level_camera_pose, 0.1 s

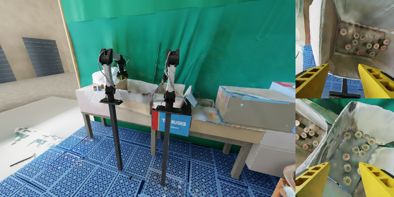R 212 314 1220, -13 84 53, 98 3 20, 64. L -289 288 1299, 5 96 27, 98 0 -19, 64. Camera 767, 0 38 92, 100 0 0
R553578555487584553598503520064 L428572575505596527598500481064

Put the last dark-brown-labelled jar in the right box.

R553575556489582556598501518064
